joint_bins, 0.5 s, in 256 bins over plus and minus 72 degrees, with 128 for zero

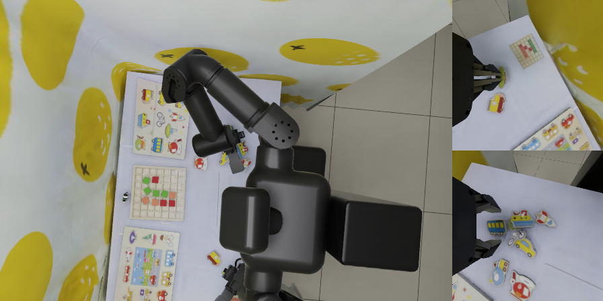R joints -98 -37 149 -147 -60 62 -12, 115 -242 49, -10 -12 -99, 91 39 -14, 65. L joints 71 23 4 -148 80 6 69, 67 298 55, 13 23 -96, 87 -50 0, 7. Camera 129 -119 1473, 0 -5 -100, -100 -10 0

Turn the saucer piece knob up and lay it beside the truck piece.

127 132 128 133 129 124 139 154 127 127 126 130 125 128 127 0
